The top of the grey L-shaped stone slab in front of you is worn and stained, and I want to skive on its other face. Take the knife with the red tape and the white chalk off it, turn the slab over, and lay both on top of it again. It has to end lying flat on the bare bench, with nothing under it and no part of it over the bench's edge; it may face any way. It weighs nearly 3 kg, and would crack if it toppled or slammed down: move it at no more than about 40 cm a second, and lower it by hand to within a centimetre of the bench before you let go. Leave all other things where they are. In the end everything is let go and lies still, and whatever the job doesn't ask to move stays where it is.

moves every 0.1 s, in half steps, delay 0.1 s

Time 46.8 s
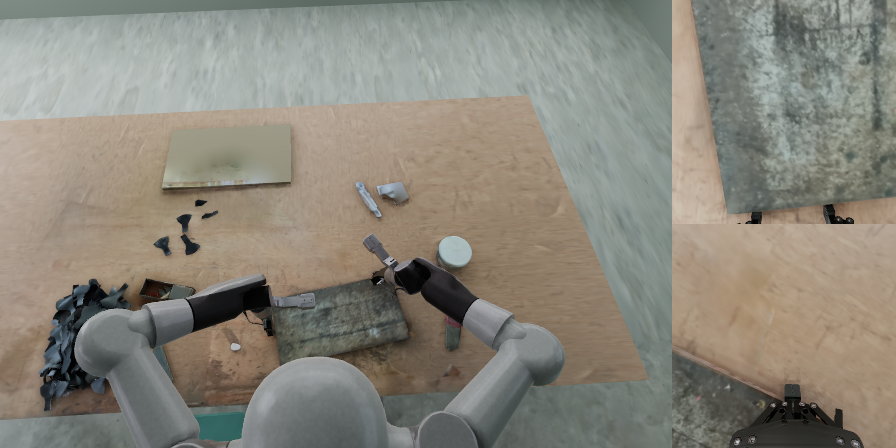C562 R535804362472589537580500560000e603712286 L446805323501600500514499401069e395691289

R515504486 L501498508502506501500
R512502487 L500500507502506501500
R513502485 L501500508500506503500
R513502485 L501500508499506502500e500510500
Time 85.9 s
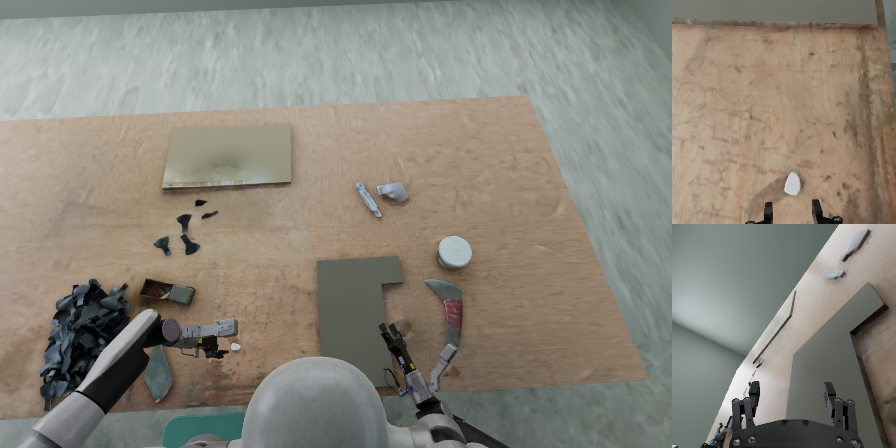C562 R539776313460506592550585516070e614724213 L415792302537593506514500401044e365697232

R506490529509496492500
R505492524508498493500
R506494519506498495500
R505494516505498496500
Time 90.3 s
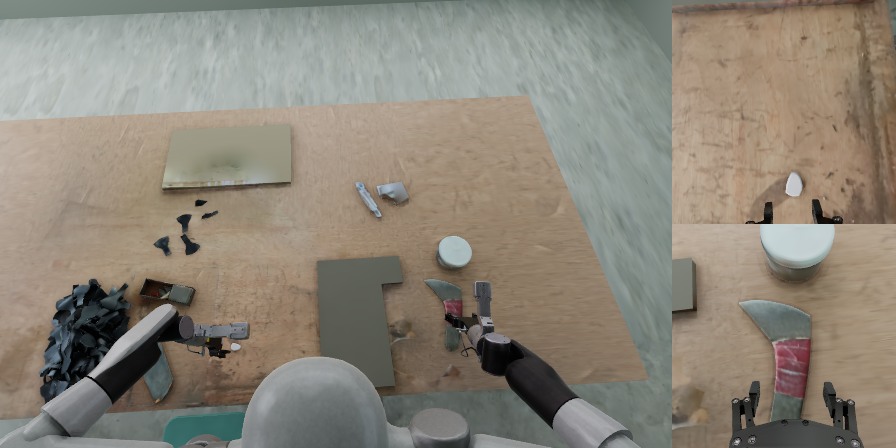C562 R598785322503584554600500493070e619676231 L416795303525597502504501400044e365694241

R498524509483504503500 L513520492497514515500
R500528507480506503500 L511518495497516518500
R498524509483506503500 L512514497499516514500
R497526508482504504500 L508518496499512512500
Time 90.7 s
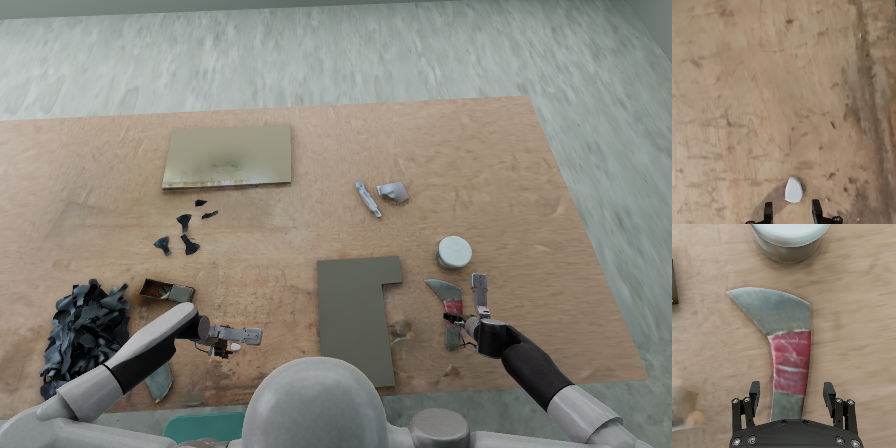C562 R598790323504591541599501489070e621684236 L418798303514599500494501400044e367695248

R500528507480506503500 L508522496497510510500
R498524509483506503500 L505520496498508509500e506514522
R496526509483504503500 L502520497499504504500e503518510
R498528509482504504500 L504522495
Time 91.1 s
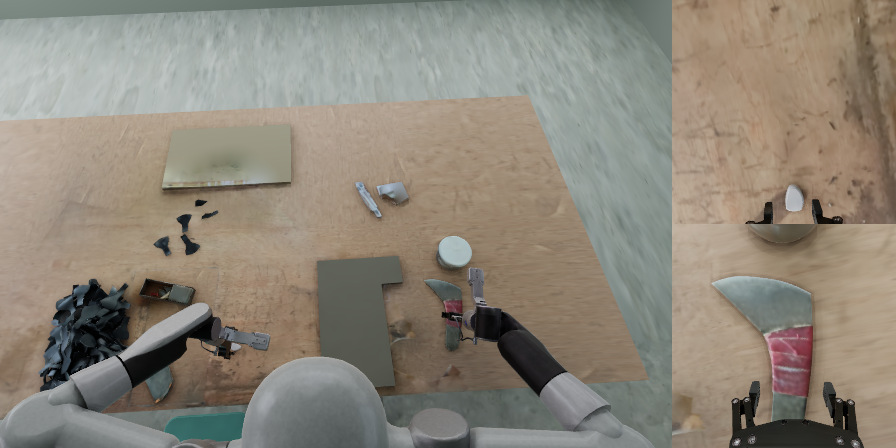C562 R598796323504596528599500485070e622693241 L419802302507600499487500401044e368696254

R496524509485504504500 L501518498
R497524510489504502500 L503512500
R497528508490504503500 L503510500
R496522505493504502500 L503508500
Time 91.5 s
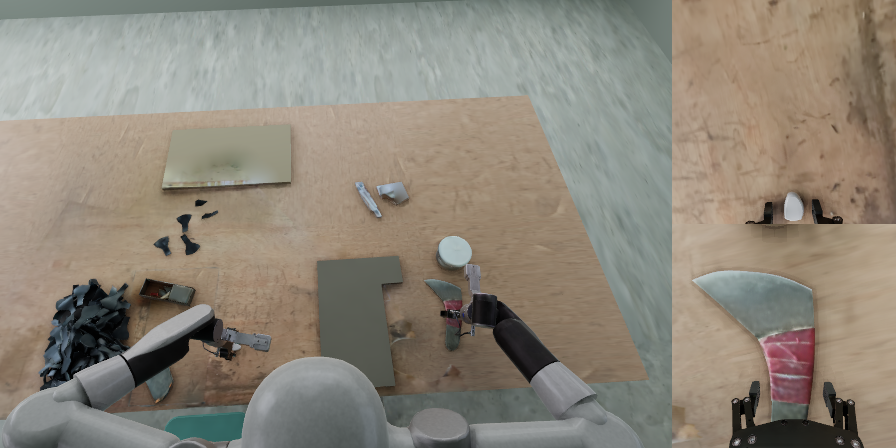C562 R598801324504598517598499482070e622701246 L419805302507600499487499401044e369697255

R498520503 L501504498500500500460
R498520503 L501504498500500500460
R498518499500500500460 L501502498500500500469
R498514499500500500460 L501502498500500500481
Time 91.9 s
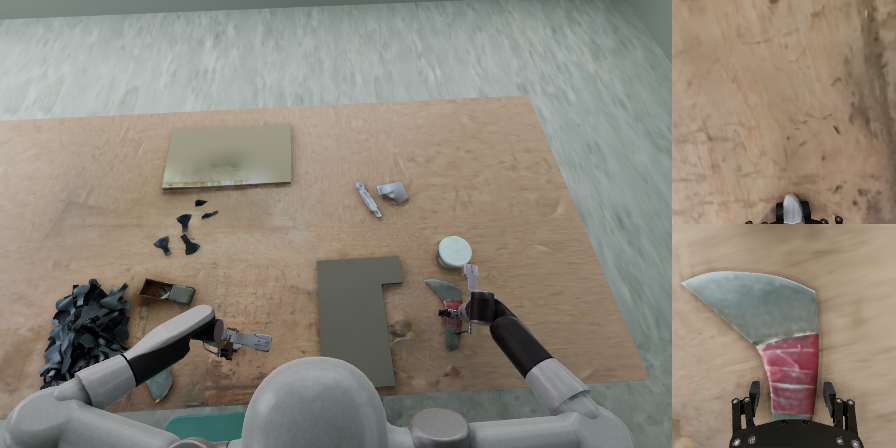C562 R598805325503599515598500481064e622705248 L419806302507600499487500401020e369697255

R498508499500500500460 L501502498500500500481
R500508497500500500460 L501502498500500500481
R500508497499500502460
R499506494499500502460
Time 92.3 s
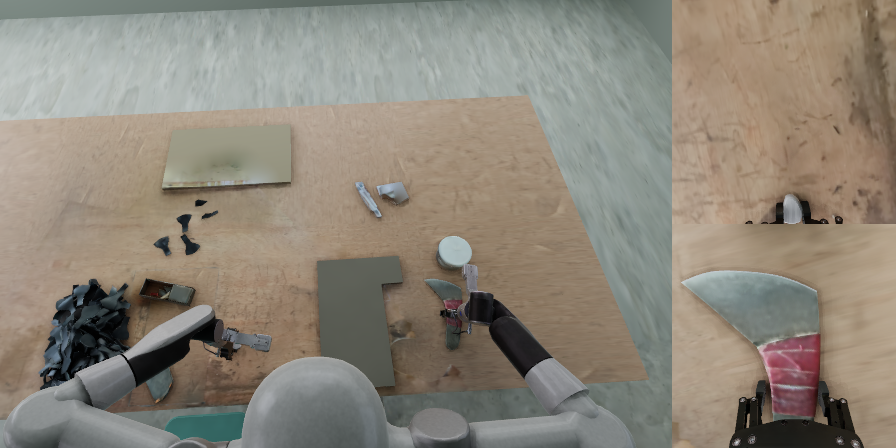C562 R598805326503599516598500481057e622705248 L419806302507600499488500401020e369697255

R499502494 L501492498
R499498494 L501484498
R499498494 L499484502
R500492497 L499488504
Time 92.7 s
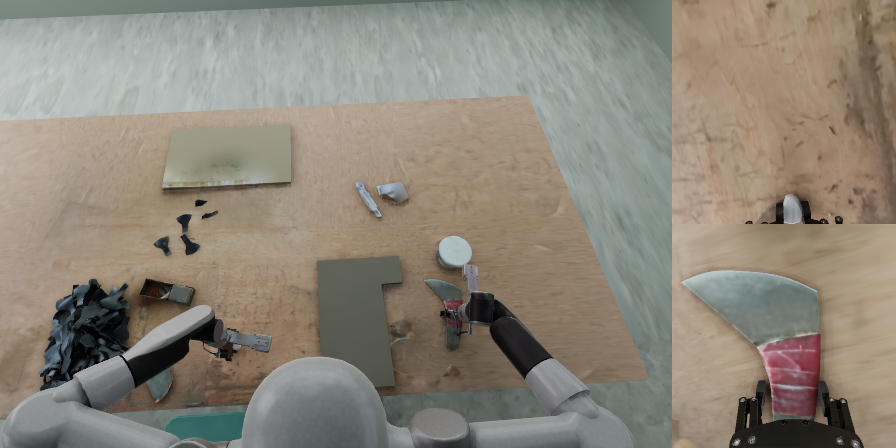C562 R598805325503599516598500481057e622705248 L419804301507600498487499401020e369697254

R500486500 L500490503
R502482504 L500492503
R501482506 L499492504
R501484506 L499492504
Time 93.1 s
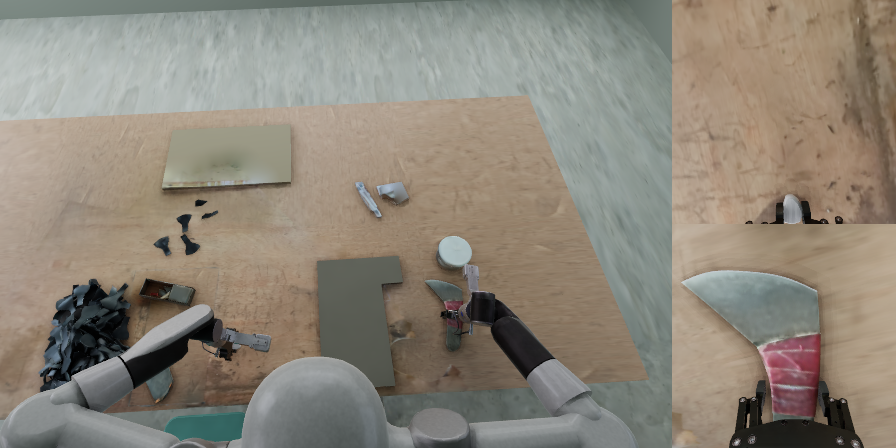C562 R598803324503599515598500481057e622704248 L419803302507600498487499401020e368697254

R499484504 L500494503
R499484504 L500494503
R499486504 L499494502
R501486506 L499494502
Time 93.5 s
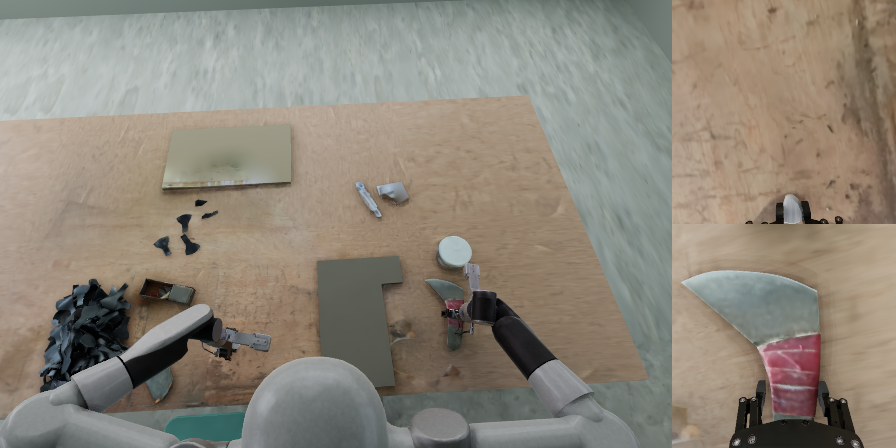C562 R598801324503599515598500481057e622703247 L419802302507600498487499401020e368696253

R501486506 L500494503
R501488506 L500494503
R499482504 L500486503
R500476503 L500476503
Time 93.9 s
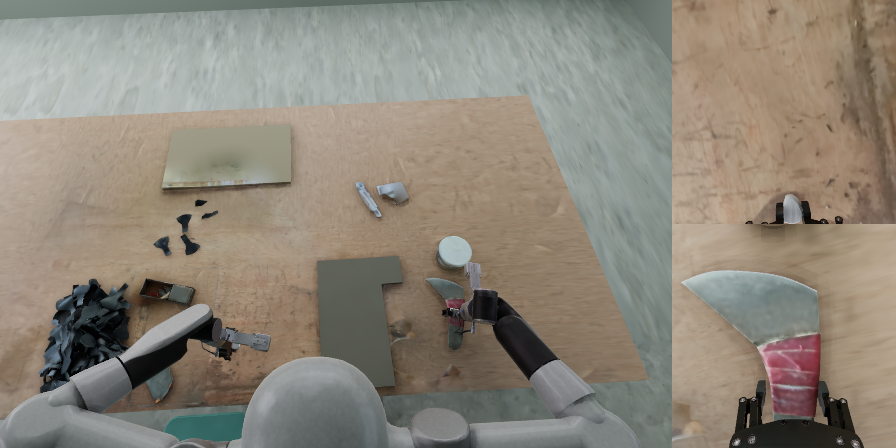C562 R598799324503599515598500481057e622702247 L419801301507600498487499401020e368696253

R501482506 L499482504
R501492506 L499494504
R498496503
R498496503
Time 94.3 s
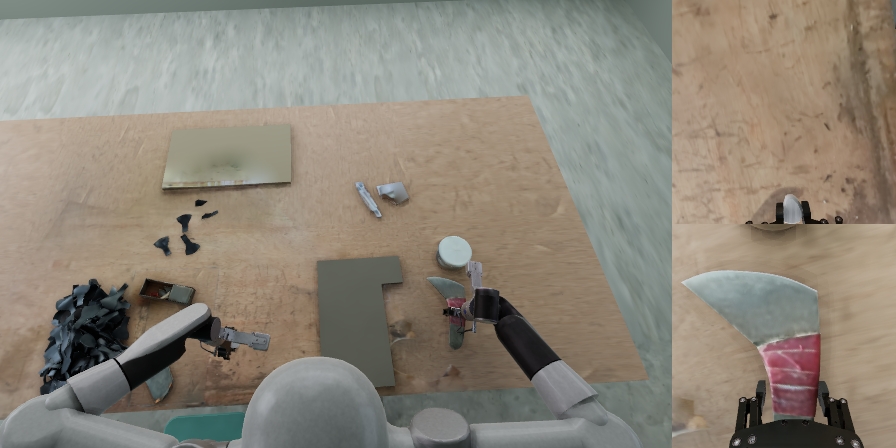C562 R598797324503599515598500481057e622701246 L419799302507600499487499401020e368696252

R499496504
hold
hold
hold
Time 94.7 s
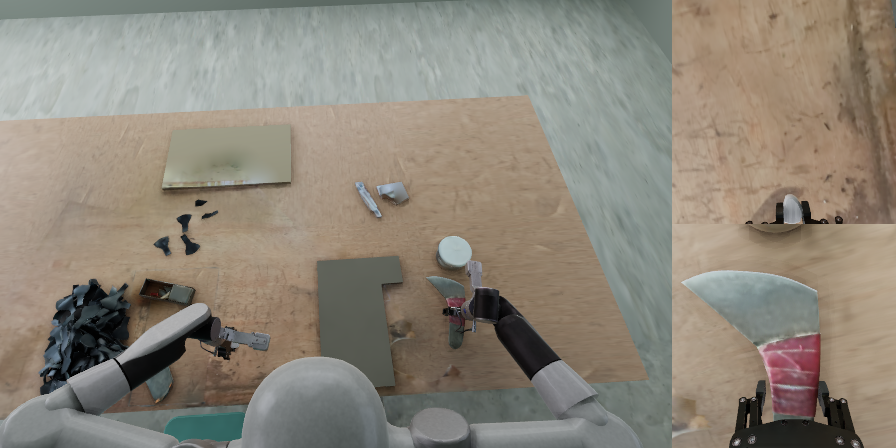C562 R598796325503599515598500482057e622701246 L419799302507600499487499401020e368696252

hold
R470500498500494500490
R442500495500486500490
R418502494499482502490
R422502495500482500490
R419500495500482503490
